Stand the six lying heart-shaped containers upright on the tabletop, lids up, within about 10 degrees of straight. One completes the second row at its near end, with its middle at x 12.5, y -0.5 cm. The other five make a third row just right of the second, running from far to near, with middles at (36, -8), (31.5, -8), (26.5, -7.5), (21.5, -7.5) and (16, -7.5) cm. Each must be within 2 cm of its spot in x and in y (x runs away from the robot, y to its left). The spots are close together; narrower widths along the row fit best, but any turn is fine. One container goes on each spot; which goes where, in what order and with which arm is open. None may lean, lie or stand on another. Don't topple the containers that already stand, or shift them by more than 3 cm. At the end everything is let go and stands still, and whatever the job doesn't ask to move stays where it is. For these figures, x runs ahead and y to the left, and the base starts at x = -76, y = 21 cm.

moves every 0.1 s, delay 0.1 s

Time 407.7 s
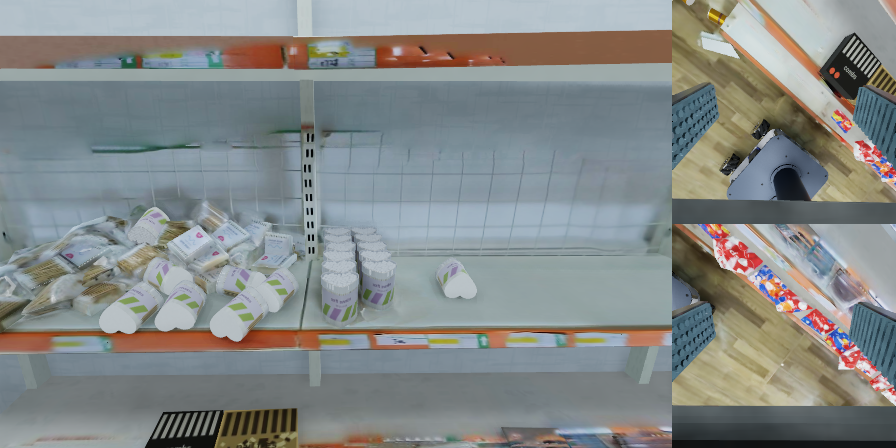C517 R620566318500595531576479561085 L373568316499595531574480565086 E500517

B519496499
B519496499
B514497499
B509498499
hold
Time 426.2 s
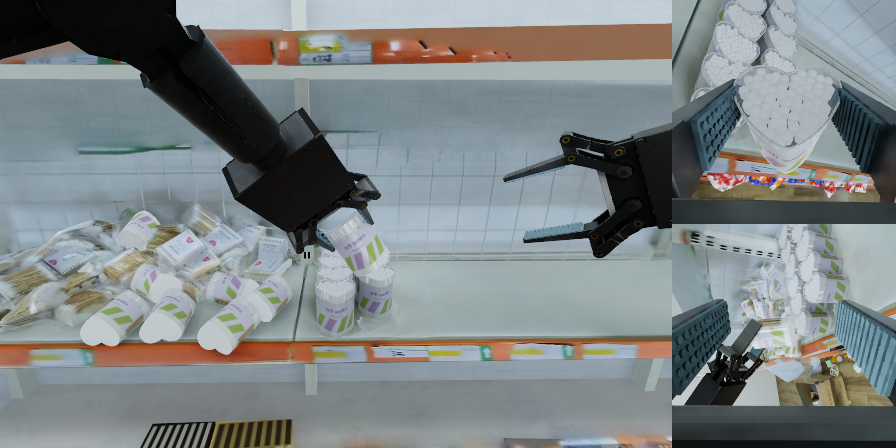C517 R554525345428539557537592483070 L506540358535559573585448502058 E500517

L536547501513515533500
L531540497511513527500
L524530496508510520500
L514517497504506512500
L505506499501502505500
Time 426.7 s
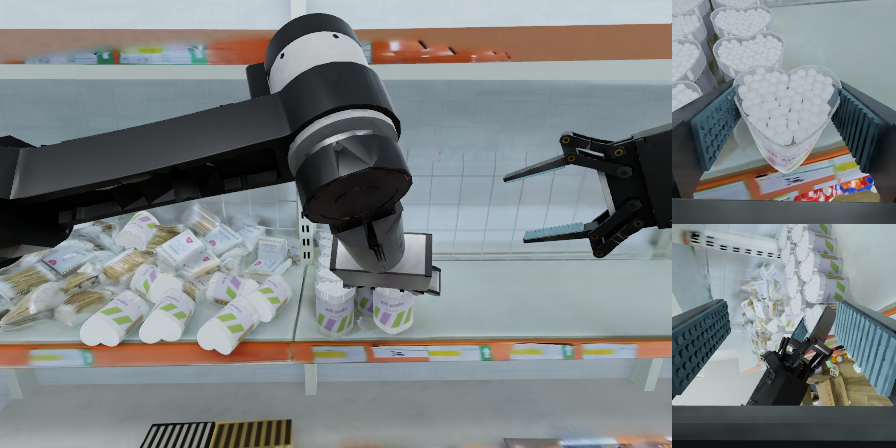C517 R554525345428539557537592483070 L522560358523559578596497474058 E500517

hold
hold
hold
hold
L498503503
L492510510
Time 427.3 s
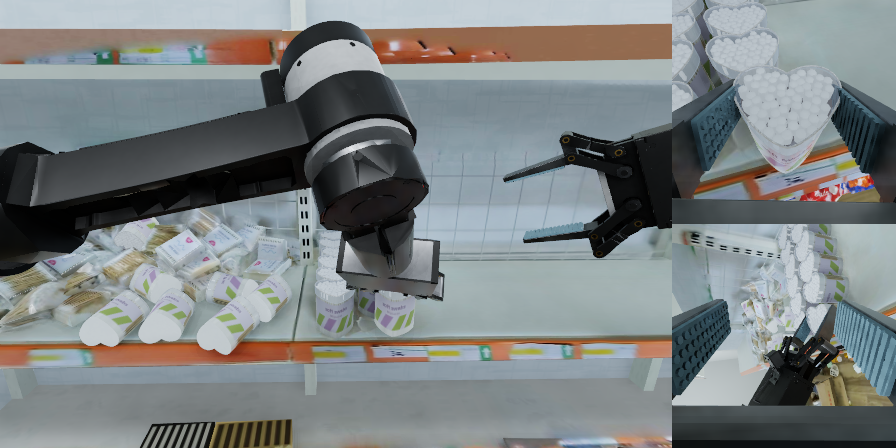C517 R554525345428539557537592483070 L522561358522559578596500473058 E500517

L491512511
L495506506
hold
hold
hold
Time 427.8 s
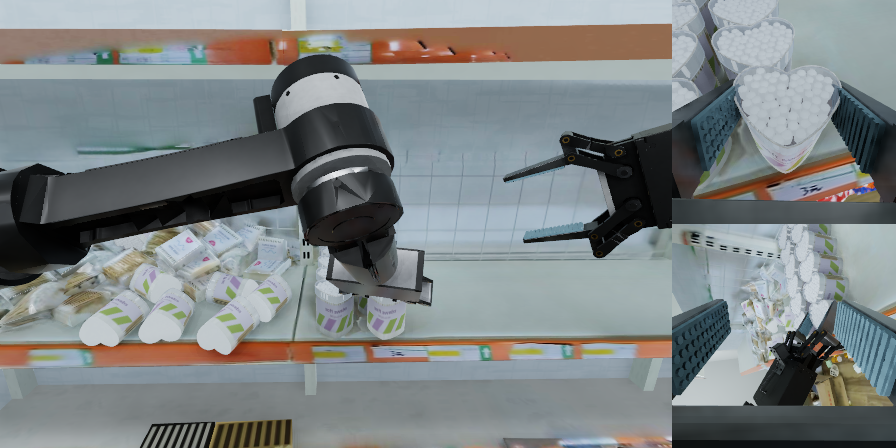C517 R554525345428539557537592483070 L520564361522559578596500473058 E500517

hold
L501500500500500500516
L501500500500500500516
L502500499500500500513
L502499499500500500505
L501495498
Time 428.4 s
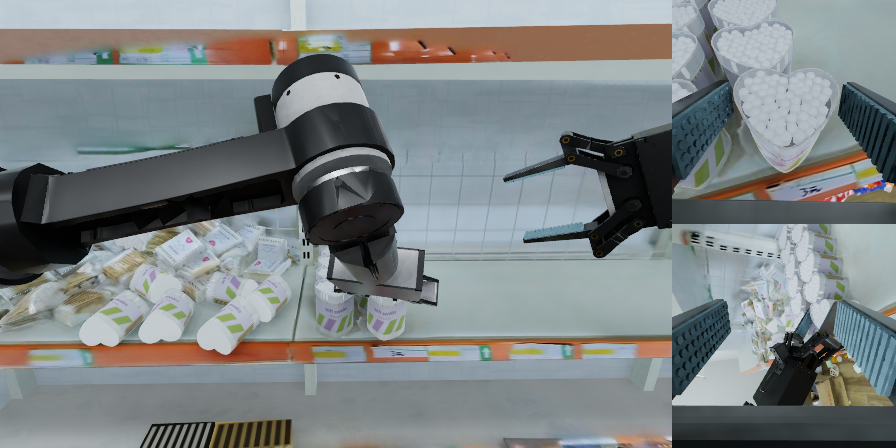C517 R554525345428539557537592483070 L520564361522559578596500473071 E500517

L499490496
L499487495
L499487496
L499488496
L499488495
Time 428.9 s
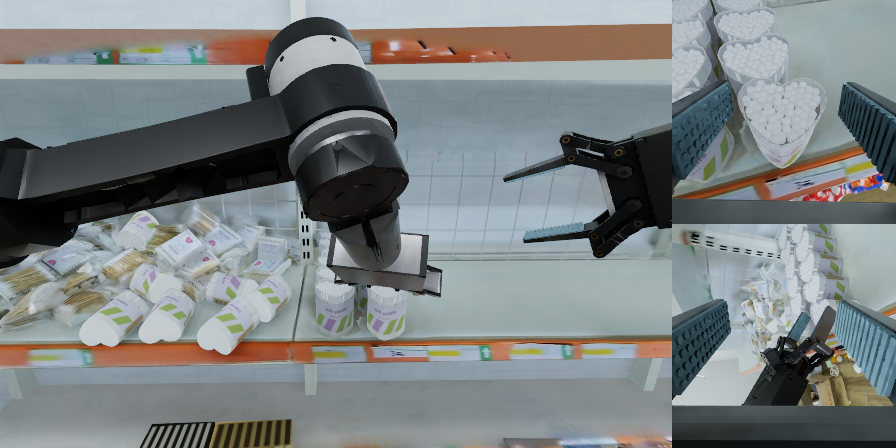C517 R554525345428539557537592483070 L520559359522559578596500473071 E500517

L499492497
L499497499
L500500500
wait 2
L496500501
L486499502499500501500
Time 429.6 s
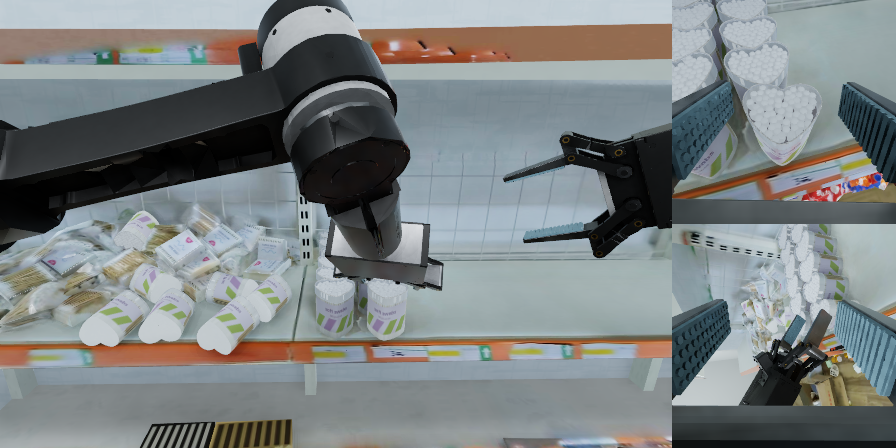C517 R554525345428539557537592483070 L519557358522559578596500473071 E500517

L471497502497499501500
L458496502495499501500
L448497501494499502500
L441499498493499502500
L436502494492499502500
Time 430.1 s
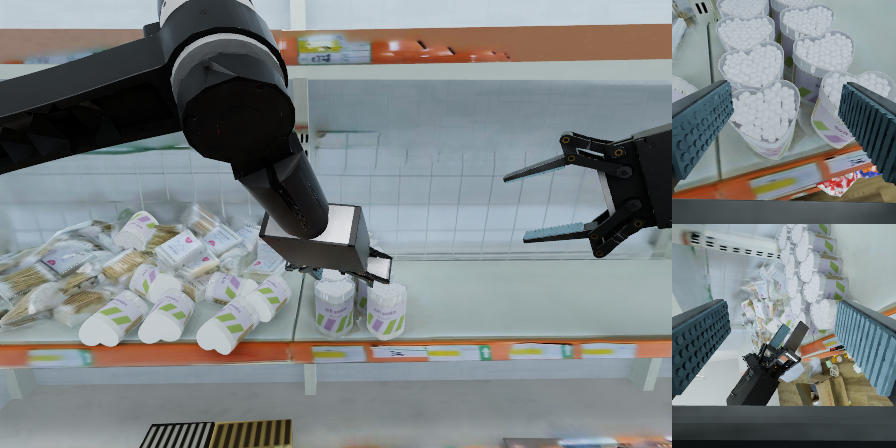C517 R554525345428539557537592483070 L500556359519565573596501474071 E500517

L435506490492500502500
L437509486492501502500
L442511482492501501500
L448512480492501500500
L456513480493502500500
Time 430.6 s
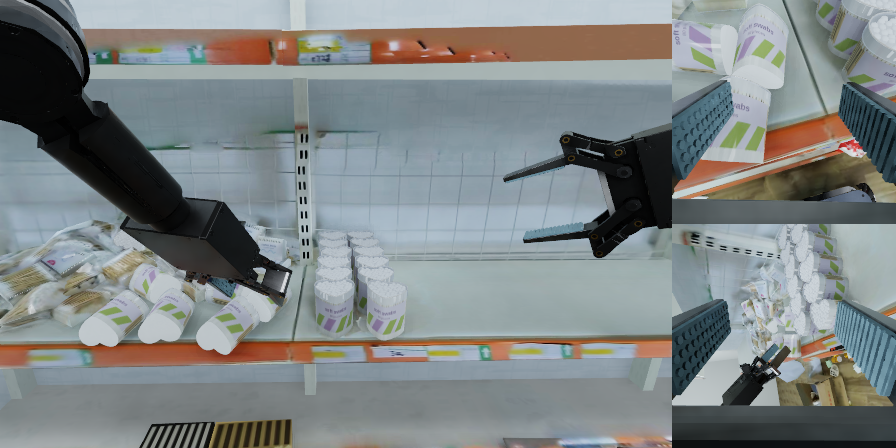C517 R554525345428539557537592483070 L468561351517576562596502472071 E500517

L465512481494502500500
L475509485496501500500
L486505491
L495502497
hold
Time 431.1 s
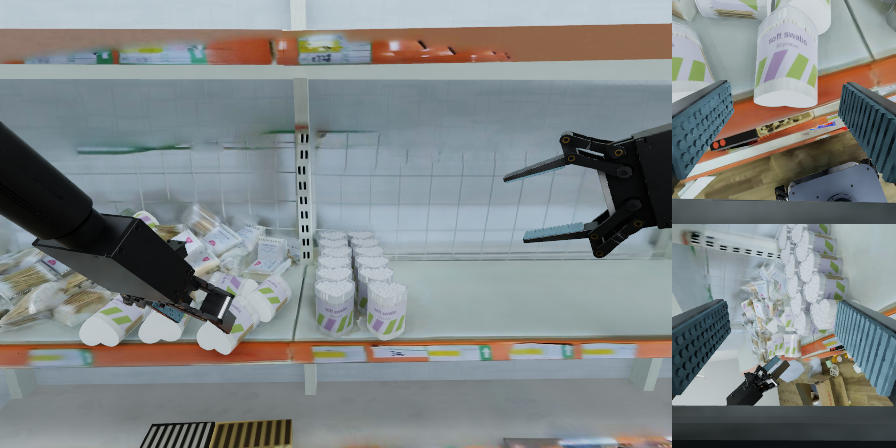C517 R554525345428539557537592483070 L454565344518581556595500469071 E500517

hold
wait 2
L502511508499501500500
L507532521
L508537523500502500500
L505520511
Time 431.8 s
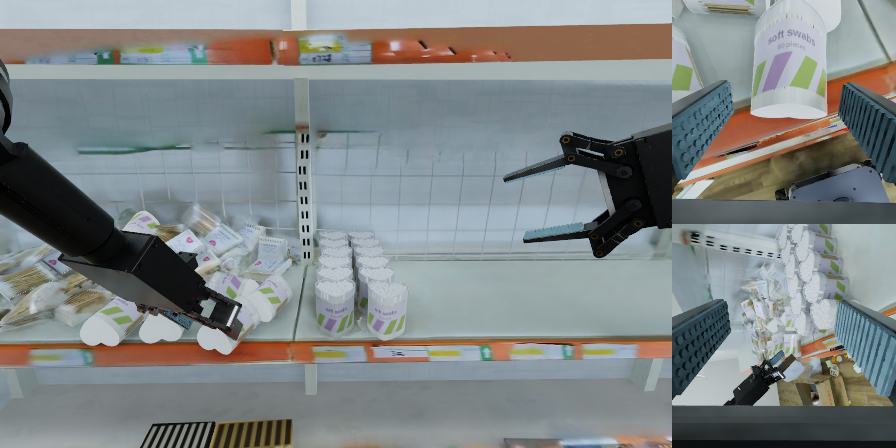C517 R554525345428539557537592483070 L456573349519581556595500468071 E500517

L501505502
hold
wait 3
L500500500500500500495
L500500500500500500495
L500500500500500500495
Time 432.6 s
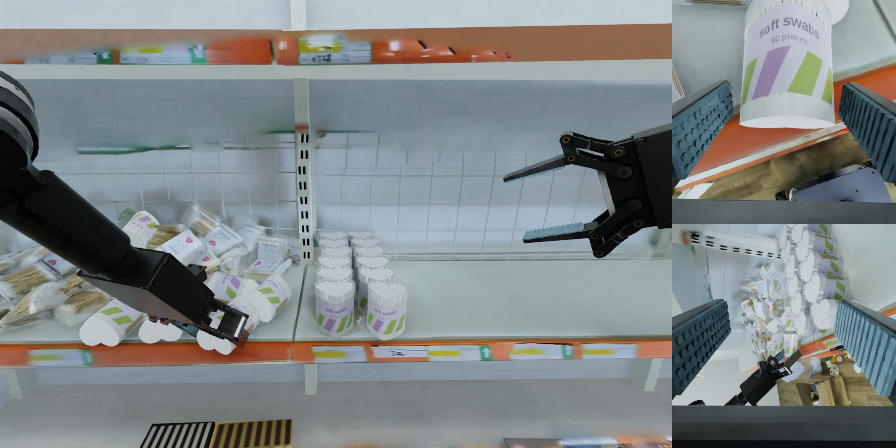C517 R554525345428539557537592483070 L456576351520581555594500467070 E500517

L500500500500500500491
L500494497500500500491
L499489495500500500491
L498488494500500500491
L498487494500500500495
